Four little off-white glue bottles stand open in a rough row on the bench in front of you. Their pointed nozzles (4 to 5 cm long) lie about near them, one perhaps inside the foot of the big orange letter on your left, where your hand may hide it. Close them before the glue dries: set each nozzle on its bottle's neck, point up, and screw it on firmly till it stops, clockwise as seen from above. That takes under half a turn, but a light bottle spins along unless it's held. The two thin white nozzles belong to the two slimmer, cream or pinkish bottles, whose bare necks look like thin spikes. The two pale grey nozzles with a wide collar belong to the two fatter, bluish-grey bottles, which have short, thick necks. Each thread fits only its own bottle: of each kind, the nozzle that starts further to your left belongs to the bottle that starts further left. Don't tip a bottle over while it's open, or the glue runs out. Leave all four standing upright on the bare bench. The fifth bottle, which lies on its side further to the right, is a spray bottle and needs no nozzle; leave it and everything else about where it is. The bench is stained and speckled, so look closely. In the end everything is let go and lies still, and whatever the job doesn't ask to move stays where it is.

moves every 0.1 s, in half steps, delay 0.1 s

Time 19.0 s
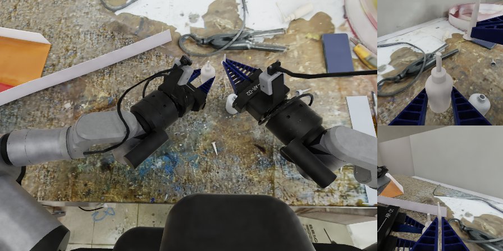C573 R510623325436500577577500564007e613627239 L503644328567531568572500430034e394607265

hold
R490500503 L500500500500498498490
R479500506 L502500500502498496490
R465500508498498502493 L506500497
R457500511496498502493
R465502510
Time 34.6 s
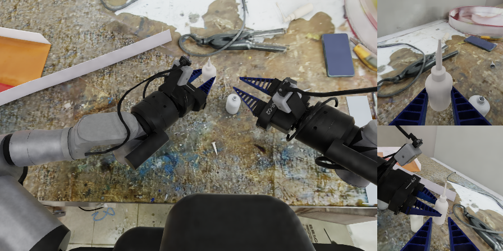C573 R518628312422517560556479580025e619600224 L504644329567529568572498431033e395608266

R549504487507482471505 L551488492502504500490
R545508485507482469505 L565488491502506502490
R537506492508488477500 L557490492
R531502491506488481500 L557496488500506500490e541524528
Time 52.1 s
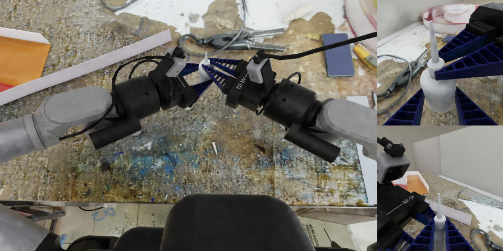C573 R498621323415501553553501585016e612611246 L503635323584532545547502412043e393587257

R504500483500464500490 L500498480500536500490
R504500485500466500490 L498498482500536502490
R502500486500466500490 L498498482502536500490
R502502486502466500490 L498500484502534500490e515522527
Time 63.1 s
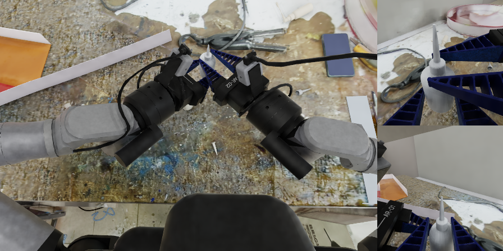C573 R500621328434501575575501566034e608619250 L503635329567532567570503428043e397587262

R537496466498502500500 L513518487
R539494474490504501500 L527538471500504498490
R538488480482506502500 L536550464
R525486489488506499500 L527540471
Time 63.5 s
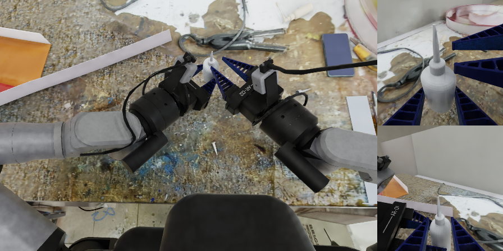C573 R507621323435505576576506564034e613613243 L506639326567531567570503428043e399590264

R520482498488508499500 L527538475
R524484501480510502500 L534548476
R526480503482510502500 L537556468
R529484505482510500500 L534556476498504500490
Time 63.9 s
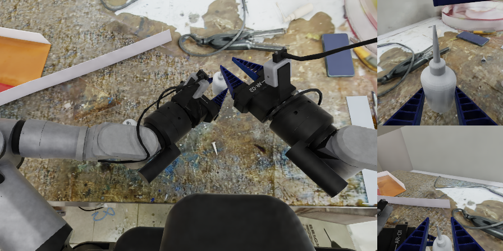C573 R511618321440514578580514559034e615603239 L512648321568531567570503428043e404597271

R531488507478514500500 L536562480
R529486509482512500500 L531558485
R531490507478514500500 L529560489
R539496508472518501500 L527566493
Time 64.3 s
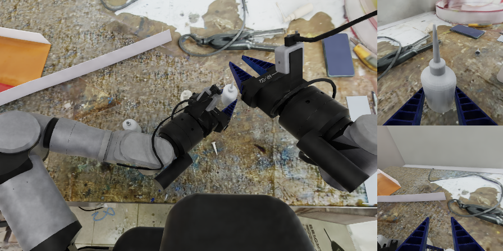C573 R517617322446527580584523549034e614595237 L519659318569531566568502427043e411606276

R525492507484512502500 L515548494
R527494509484514502500 L506534497
R537504504474518501500 L506534501
R539500506472520501500 L504536498
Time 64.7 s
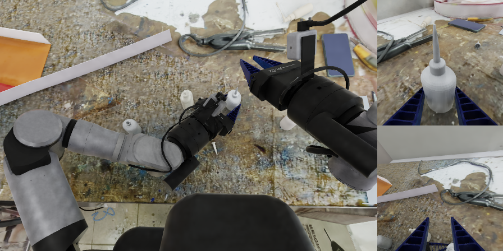C573 R523618322454541579588531535034e613592237 L521668317569531566568502427043e415614279

R539502508472520503500 L502524498
R537504508472522503500e489504527 L502514498
R539506508472522503500e487506532 L502510496
R537510506472522505500 L502504496500502500525
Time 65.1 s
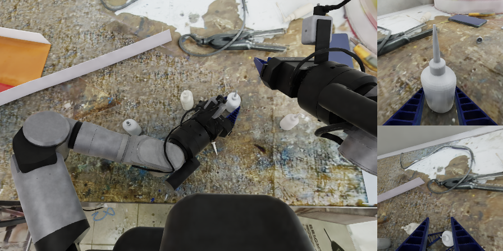C573 R531620323466557574592537514034e611591241 L522672318569531566569502427043e415617279

R539514506472524503500 L502502498500502500525
R537518504472524503500 L493498489498502500521
R537520506472524503500 L484494482498500500505
R537522506472524503500 L470484465498504498500e460492480
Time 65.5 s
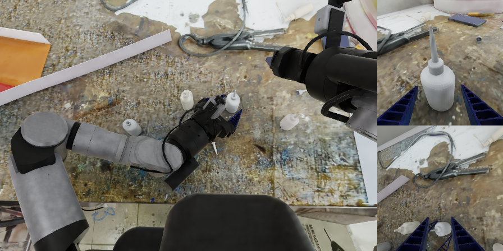C573 R539624324476571566592539491034e608591246 L520671317569531565568502427066e414617278

R535524504472524505500 L459478454496506498500e440484470
R523514504482516504500 L472484467496504498500
R521514504486514504500 L476478464492510499500
R522518502482516504500 L465470458488514497500
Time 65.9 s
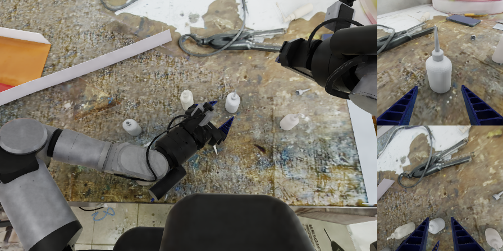C573 R545628324483581557588538472034e606591250 L513668310571533562566500425067e405613273

R524520501482516502500 L461466458490514497500
R525520503482516504500 L463466456488516497500
R524522501480518504500 L459464456485520496500
R525524503482518504500 L457464460487518495500
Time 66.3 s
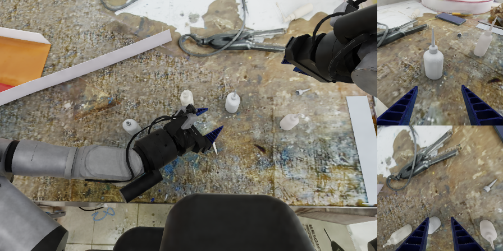C573 R550632324487587547584535458034e604592253 L505661302578536551557491418067e392603262

R525524503482518504500 L454464463487518495500
R526526501480518504500 L452466461487520495500
R524526501482518504500 L450468469490516497500
R524528501483518506500 L447474472492514497500
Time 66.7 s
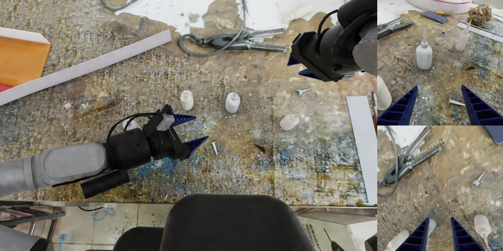C573 R555637325491592537577530444034e602593256 L495654293585538536545481413067e382595244

R524530499481518506500 L443476472493516495500
R524530501480518504500 L441480474494514497500
R524532501482520504500 L439482478496512496500
R526534501483520506500e493498507 L435484479498512496500
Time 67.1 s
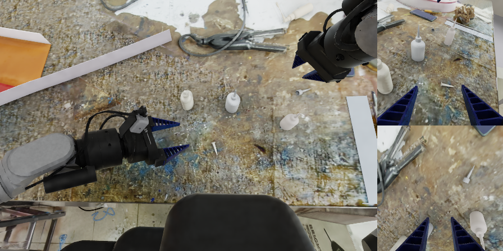C573 R560643325491596526568525431034e600595258 L484649287590537524534476409067e378592230

R524532499483518506500e493496507 L436488481498510496500
R526532503483520506500 L434496485500508498500
R524536501483520506500 L430500489504508498500
R524538501483518506500 L433500491504506498500
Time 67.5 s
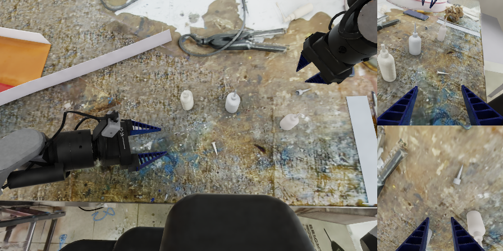C573 R565650325490598515558518420034e598596260 L471646283592534517526476406067e378587223

R524540499483518506500 L431506497506504499500
R524546499481520508500 L430512502508504501500
R524546499483518508500 L434516503508502499500
R522544502485518506500e484508516 L437522509510500499500
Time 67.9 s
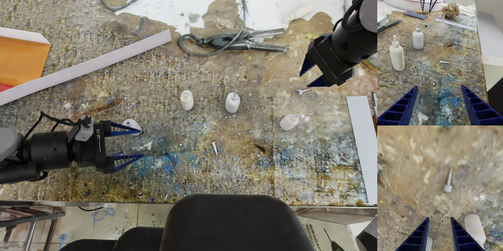C573 R569658325487599505546510412034e596599263 L457647283593533515522482404067e378585220

R522542500485518506500e480508518 L435528513510500501500
R524536501486516504500 L439530515508500501500
R516526500489512505500 L446536522508500501500
R510520501492508503500 L451542527510500501500
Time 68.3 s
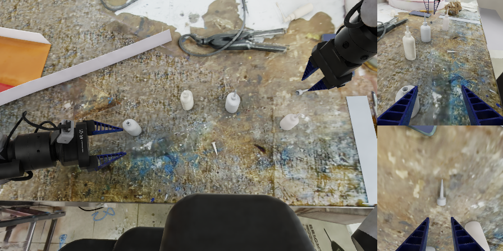C573 R573666325483599496537503407034e592602267 L444653286593532518522490403067e377588222

R508516501494506503500 L457540527508498501500
R506510499 L464536524504498500500
R504504500 L474532521504500500500
L482528518
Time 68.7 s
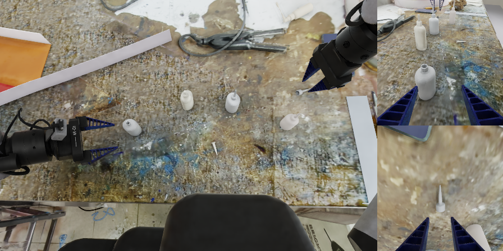C573 R575669326482598494534500406034e590603269 L436660292593531520522496403067e376593227

Re502488498 L485522514502500500500
Re502486498 L489516509
R508498499 L493514507
L494510505502500500500
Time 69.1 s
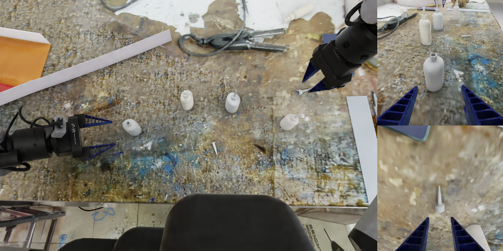C573 R575669325482598493534500406034e589602269 L433664295593531521523498403067e376597231

L496510504
L496510502
L498508502
L496508502
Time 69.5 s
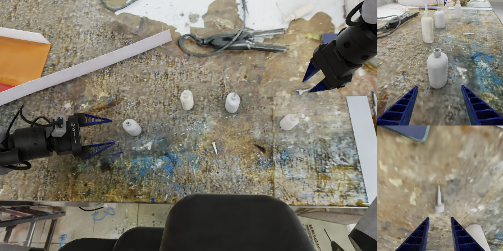C573 R575669325481598493533500406034e590602269 L432666296593531522523500403067e376598232

L496510502
L498508500500500500500
hold
hold
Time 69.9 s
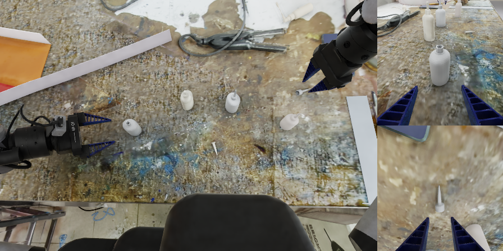C573 R575669325481598493534500406034e590602268 L431667297593531522523500403067e376599233

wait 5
R496510500 L515504504
R494522499 L529508507
R491536495 L547512509
R491544493 L558512512
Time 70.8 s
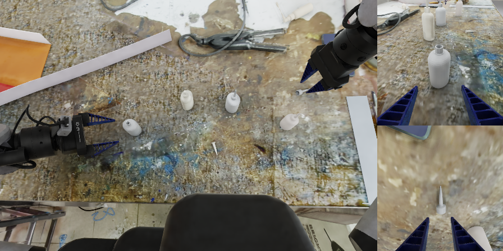C573 R574671326481598494534501406034e590603268 L434669297592532522523499403067e376600234

R491538495 L558512512
R495530494 L551510511
R496518496 L537506508
R498514496 L525502505
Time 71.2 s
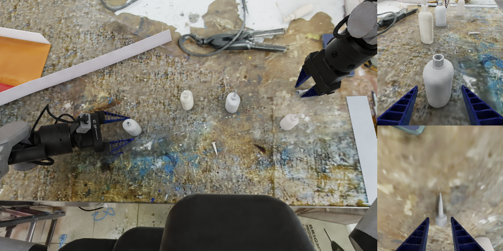C573 R572678325481598494534501406034e592605268 L444672299592532522523499403067e377602236

R500506500500500500465 L513500505502502498460
R502504498500500500465 L506498503502502498460
R500502498500500500479 L502496502502500500460
R500502498500500500484 L502498502500500500461
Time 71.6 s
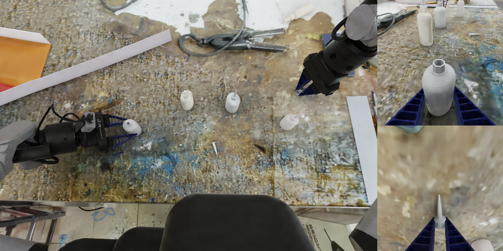C573 R572679325481598494534501406016e592606267 L446672300593531521523500403040e377603237

R500502500498500500484 L502498502500500500461
R502502500498500500484 L502498502502500500461
R500490500 L502490500
R500476500 L500482500
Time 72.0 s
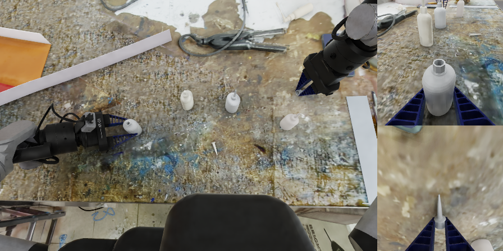C573 R572679325481598493534500406016e591606268 L447672300593531522523500403039e377602237

R491450507502498500490 L506470515
R483434514506496499490 L513464527500496500490
R465440526510492499490 L521466546500494500490
R453454533512488499490 L526472554500492500490
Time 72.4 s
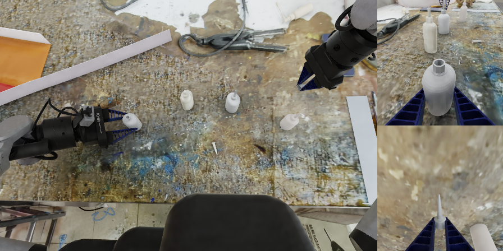C573 R570669326482598495536502407016e590602268 L448666304592531523525499403039e377601237

R453466529512488501490 L526478550502494500490
R457470529514486500490 L527482549502494500490
R453472527516482500490 L533482559502490502490
R449474528516482500490 L534480557502490500490
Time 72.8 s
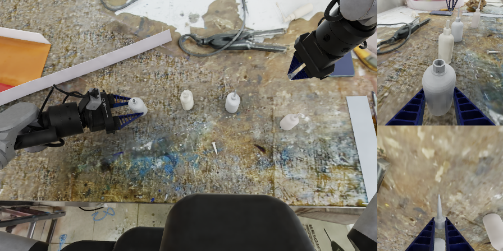C573 R560663332482598503544511411016e587599270 L454662315591531529530499405039e379601241

R456476523516482500490 L540478550500490500490
R456476519518480500490 L542476552500488500490
R462476516518482500490 L543474548502490500490
R465476514518482500490 L545474543502490500490
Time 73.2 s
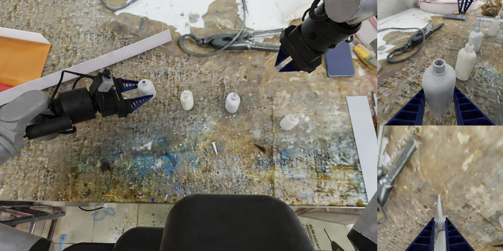C573 R551658337481597513555521419016e586597270 L461658326588531536539499408039e381602246

R467476514520482500490 L551472543502488500490
R469478511520482500490 L550472537500490500490
R469480509520482500490 L553470528500488500490
R469480509520482500490 L555470528500486500490
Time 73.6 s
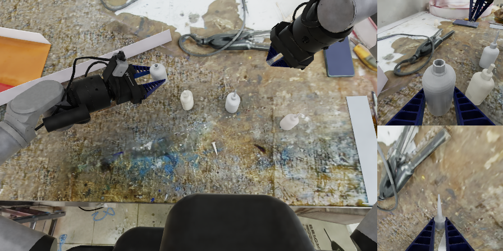C573 R545654340478595524564532431016e588595268 L471652335584531545547500412039e383601250

R473482507518482500490 L556472520500488500490
R476482505518482500490 L558470512502488500490
R477482507520482500490 L563468505500486500490
R476482505518484500490 L560470499500488500490
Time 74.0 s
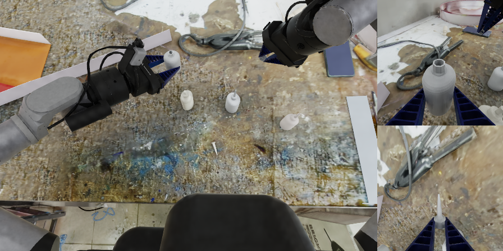C573 R539650341474590534572541445016e592594265 L482646340579531554556500417039e387599255

R476484503520484500490 L559468488500488500490
R476482505522482500490 L558470476500486500490
R480484502518484500490 L555472472500490500490
R478482502520484502490 L550476462500492500490
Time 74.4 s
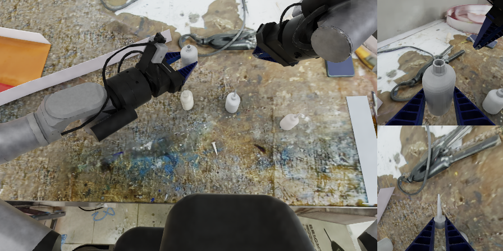C573 R534647342470585544578548460016e595594262 L493640338573530562565500424039e391594258

R476480503526482501490 L547476455500490502490
R482486500518486500490 L538482462
R482486498520484500490 L525486473500498500490
R478480502528480501490 L516490478500494500490
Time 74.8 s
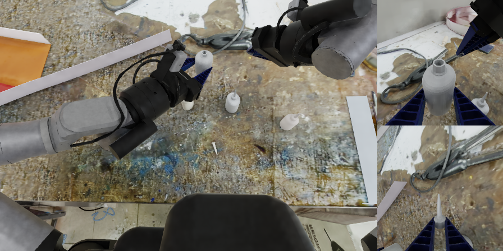C573 R530643342463577553581554477016e599594259 L501635331569531566569500428039e395590261

R474478497530480501490 L514494482
R474478497530480501490 L507498491
R473478495532480501490
R477478494532480501490
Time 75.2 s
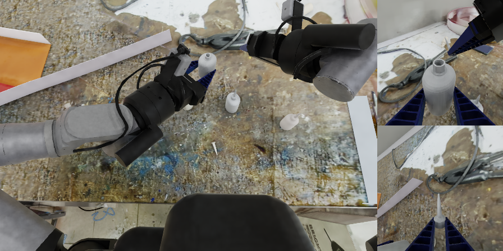C573 R524638342454563563582557502016e604595254 L503634329568531567570500429039e396589262

R477478490532480501490
R479478492532484501490
R479480490532484501490
R479480490534484500490
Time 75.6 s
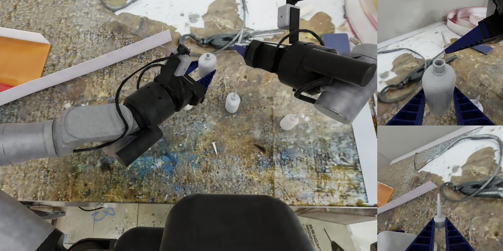C573 R519633341445546569579555527016e608597249 L503635329568531567570500429039e396589262

R481478490534486498490
R480478486534486496490
R480476484534488496490e513534489
R482478482534490496490e513544491
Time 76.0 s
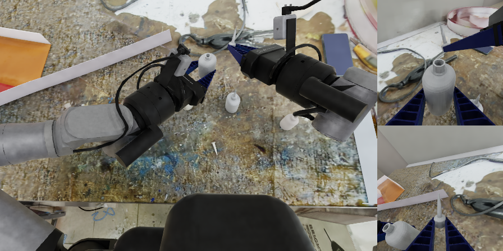C573 R515628338438529573576544548016e611600246 L503635329568531567570500429039e396589262

R482478480536492496490
R483478478536492494490
R487478475531494491490
R493478477527498489490
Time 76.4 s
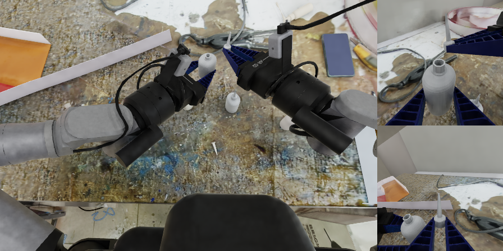C573 R511623333434513574574526562016e613608244 L503635329568531567570500429039e396589262

R496484482521500492490
R496488484515500494490
R499488488513500495490
R499488490513500495490
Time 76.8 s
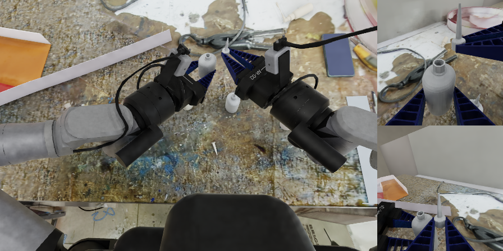C573 R510620329433506574574512566016e614612242 L503635329568531567570500429039e396589262

R501492494511502495490
R499494494510502497490
R500494498506500497490
R500494498506500497490
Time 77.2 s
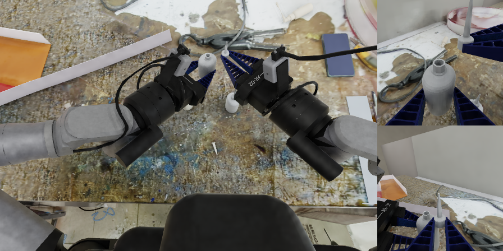C573 R510618327433502575575505566016e615614241 L503635329568531567570500429039e396589262

R502492498508502497490
R502494496508502497490
R502496500
R502498504
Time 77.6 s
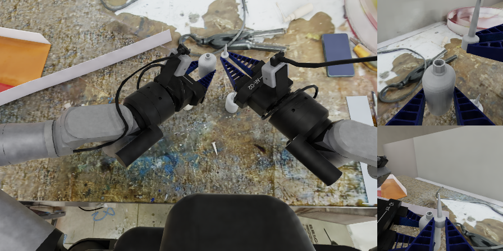C573 R509618325433500575575501567016e615614240 L503635329568531567570500429039e396589262

R503498506
R503498506
R503498506
R503498506
R502498504
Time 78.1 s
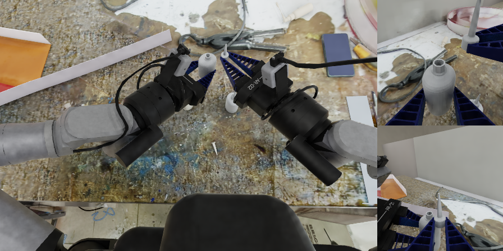C573 R509618325434500575575500566016e615615240 L503635329568531567570500429039e396590262

hold
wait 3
R490500503 L502500500500500496490
R482500504 L504500500499498492490
R468504505
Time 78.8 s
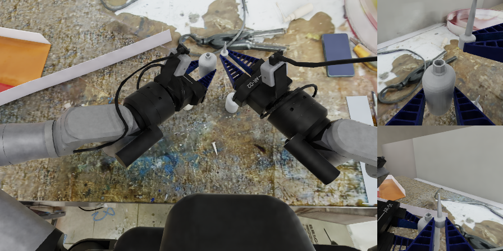C573 R509617326434500575575499566016e614615242 L503634329568530567571499429039e396590262

R463504508498500502490
R462504506
R468506505
R482508504
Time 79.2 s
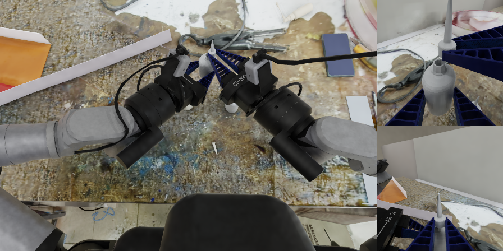C573 R502617328434499575575500566016e610619249 L503634329568529567571498430039e396591262

R494508501
R500510500
R500516500
R498516498
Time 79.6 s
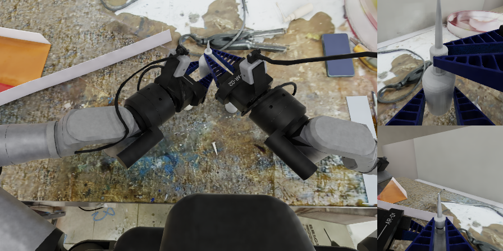C573 R500618328434499575575500566016e608620250 L503634329568529567571497430039e396591262

R498514498
R499512490498484500490 L501500490500516500490
R498508480498468500490 L502500480500532500490
R500504478498464500490 L499500476500538500490
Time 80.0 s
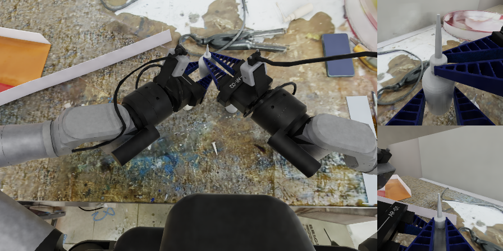C573 R500620327428499570570501572016e610620248 L503634327573529562565497424039e394591261

R502504480498464500490 L500500478500538500490
R502506480498464500490 L500500478500536500490
R502504482500464498490 L498498480502536502490
R502504482500464498490 L498498480502536502490
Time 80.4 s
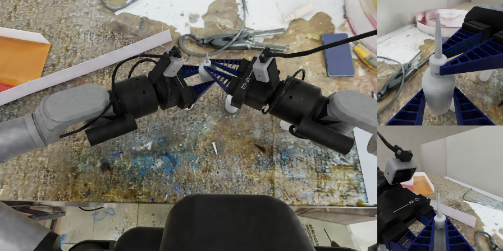C573 R499620321412499547547501588016e612611245 L504635322587529539542497409039e392591258

R502504484500466498490 L498498480500536500490
R502506484498466500490 L498500480500536500490
R502504484498464500490 L496502482500536500490
R502504484500464500490 L498502482500536500490
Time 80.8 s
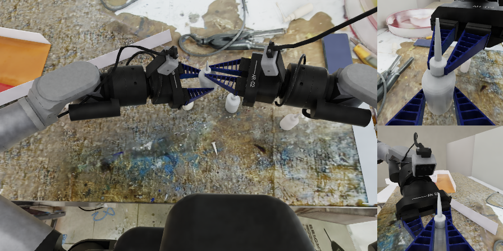C573 R499620316402500521521501598016e609607249 L504634316595529514515497401039e394591261

R502504484500466500490 L496500484500534500490
R502504484500466498490 L496498482502534500490
R500502484500464498490 L496498484502534500490
R500502484500464500490 L496498484500534500490
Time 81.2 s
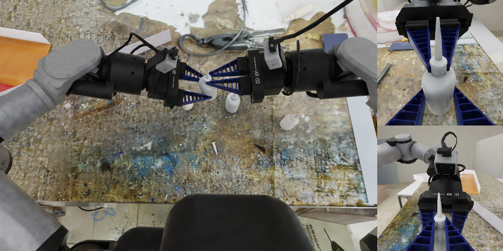C573 R499621312400500494494501600016e602608258 L504635311595529488488497401039e401594268

R502504484500466500490 L496498484500536500490
R501510494498482500490 L497498494502520500490
R502516504 L499498506
R503514510498516498490 L500496514500484498490
